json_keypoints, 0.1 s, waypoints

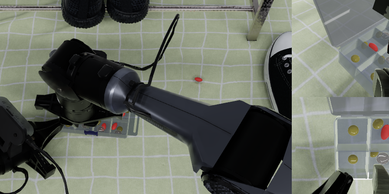R 279 95 38, 4 5 -100, -11 -99 -5, 15. L 270 144 31, 61 -65 -45, -72 -69 1, 0. Camera 12 -1 714, 42 -3 -91, -1 -100 2
{"right": {"points": [274.7, 88.5, 157.9, 281.1, 112.1, 39.1, 277.1, 77.1, 37.2]}, "left": {"points": [196.3, 221.9, 85.1, 262.6, 137.5, 30.6, 277.1, 151.3, 30.5]}}

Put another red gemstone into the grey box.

{"right": {"points": [274.1, 68.0, 177.9, 278.5, 95.6, 59.3, 279.3, 53.6, 57.0]}, "left": {"points": [197.5, 222.1, 81.6, 264.3, 139.6, 24.7, 278.5, 153.7, 24.5]}}
